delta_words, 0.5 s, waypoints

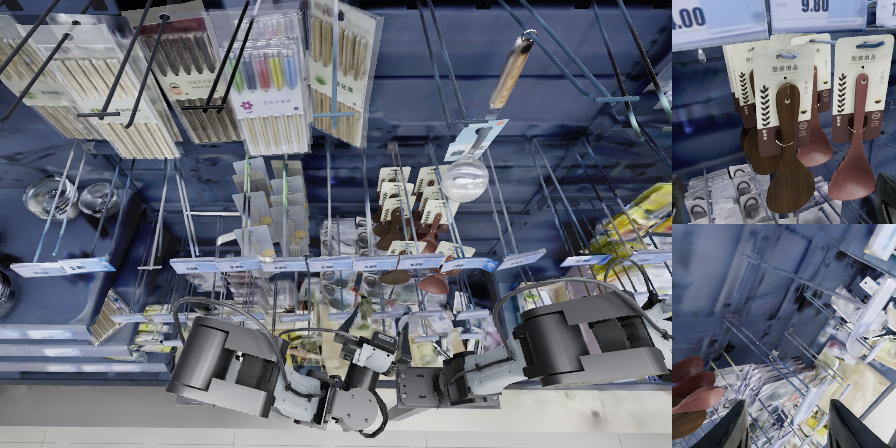R 507 765 233, -4 72 69, 45 63 -63, 40. L 78 729 203, 35 1 94, 93 7 -35, 94. Camera 1707, -1 87 49, 100 1 0

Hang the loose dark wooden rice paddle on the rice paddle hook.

R right 0 tipaway 0 open 1 L up 10 near 14 tipnear 1 cw 2 tipright 3 open 1
